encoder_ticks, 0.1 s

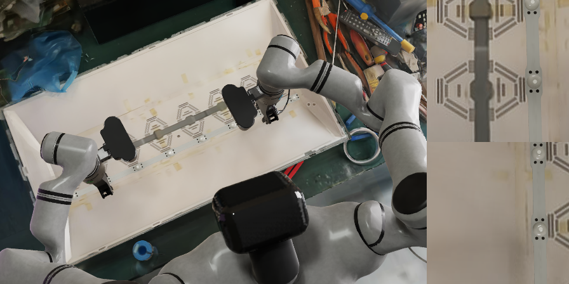R joints 49 104 -114 -74 -132 -93 127, 333 -148 39, 0 0 -100, 99 11 0, 28. L joints -28 -96 105 89 134 98 -131, 293 258 39, 0 0 -100, -100 -10 0, 26. Camera 15 89 1260, 23 -8 -97, -33 -94 0
2608,3232,747,1205,545,985,3498,28,1733,956,3240,3063,3572,3160,556,26

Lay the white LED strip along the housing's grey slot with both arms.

2608,3233,746,1210,544,988,3496,16,1735,957,3240,3063,3573,3158,558,15
